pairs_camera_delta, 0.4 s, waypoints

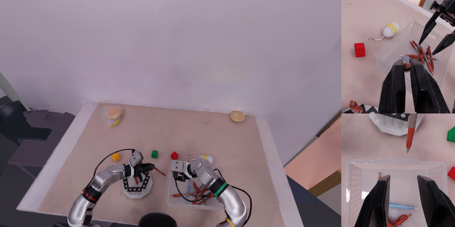R 28 290 848, -57 45 69, 8 -80 60, 31. L -83 244 830, 87 -1 50, 45 45 -77, 7. Camera 991, 1 -69 -73

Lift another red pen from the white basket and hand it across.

R: position x=+29 y=+41 z=+20 rotation rx=-5.5 ry=+11.3 rz=-10.0 grip=+1 | L: position x=-29 y=-5 z=+4 rotation rx=-0.4 ry=-12.2 rz=+13.8 grip=-7
